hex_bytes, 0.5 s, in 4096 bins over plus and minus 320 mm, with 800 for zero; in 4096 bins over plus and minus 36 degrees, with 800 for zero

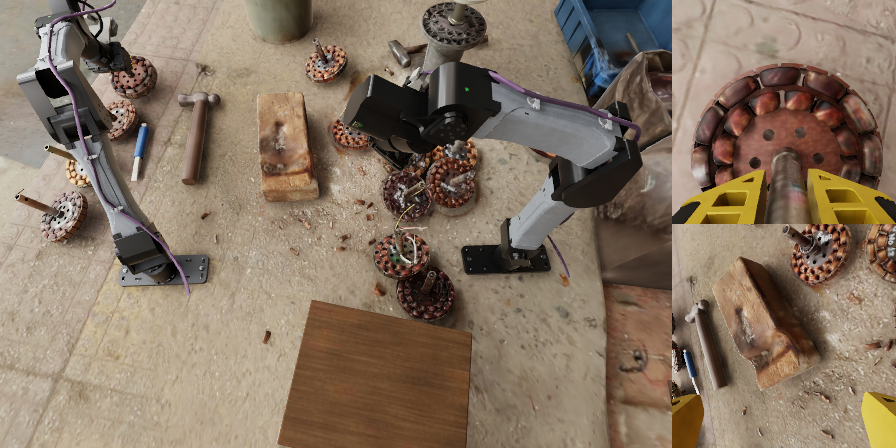R 63 541 432, -29 75 60, 75 56 -34, 78. L -581 746 822, 2 85 53, 99 -7 7, 17. Camera 844, 0 91 42, 100 0 0

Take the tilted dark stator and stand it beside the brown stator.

7EA83A82E7568147902697118088BB76F815846FFF
